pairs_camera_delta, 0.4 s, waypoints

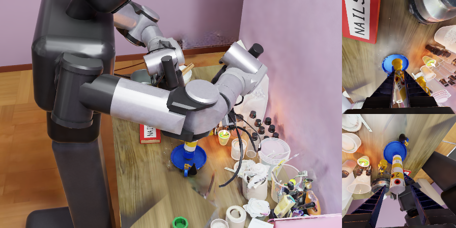R 91 1 1353, -36 54 77, -84 17 -51, 68. L 43 55 1445, 21 77 60, 90 -39 18, 26. Camera 1110, 0 -74 -67

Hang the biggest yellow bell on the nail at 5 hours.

R: position x=-1 y=+0 z=+1 rotation rx=-0.1 ry=-0.1 rz=+0.0 grip=-3 | L: position x=+0 y=+0 z=+0 grip=-26
